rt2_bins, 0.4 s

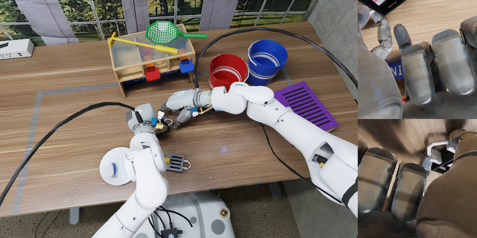R 547 -15 9, -16 26 -95, -85 -53 0, 27, tips -57 -143 233, -53 -179 234, -23 -143 136, -2 -144 133, 17 -150 125. L 522 25 64, 8 -13 -99, 83 56 -1, 31, tips -79 143 219, -78 183 220, -45 148 126, -24 151 123, -4 157 116. Camera 158 3 772, 46 -6 -89, -15 -99 -1

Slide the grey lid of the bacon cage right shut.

0 128 128 128 128 128 128 255 128 128 128 128 128 128 128 128 128 128 128 128 128 128 128 128 130 129 128 127 128 166 128 128 128 128 128 128 128 128 128 128 128 128 128 128 128
